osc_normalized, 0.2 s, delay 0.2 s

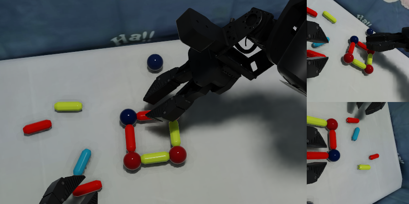R 447 -50 47, -2 71 -71, 97 -15 -17, 30. L 322 108 68, 60 -50 -62, -80 -38 -47, 30. Camera 147 34 761, 39 -11 -91, -27 -96 0

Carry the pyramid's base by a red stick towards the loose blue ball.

[0.003, 0.010, -0.014, 0.000, 0.000, 0.000, 0.46, 0.021, -0.084, 0.006, -0.016, 0.073, -0.057, 0.45]
